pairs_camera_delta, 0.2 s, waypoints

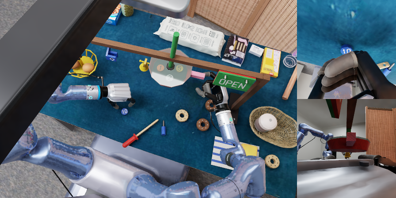R 205 -64 949, -86 -37 -36, 26 -91 31, 46, tips -23 73 136, -29 137 135, -29 83 76, -47 87 73, -63 88 64. L -115 32 1084, 9 73 67, 98 -18 7, 43, tips 33 78 135, 38 139 133, 36 85 76, 53 87 71, 70 91 66. Camera 1083, 0 -35 -94

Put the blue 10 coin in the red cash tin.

R: position x=+0 y=-11 z=-7 rotation rx=-0.5 ry=-1.8 rz=-0.2 grip=-2 thumb thumb_x=+0 thumb_y=+0 thumb_z=+0 index index_x=+0 index_y=+0 index_z=+0 | L: position x=+0 y=+0 z=+1 grip=+8 thumb thumb_x=+0 thumb_y=+0 thumb_z=+0 index index_x=+0 index_y=+0 index_z=+0
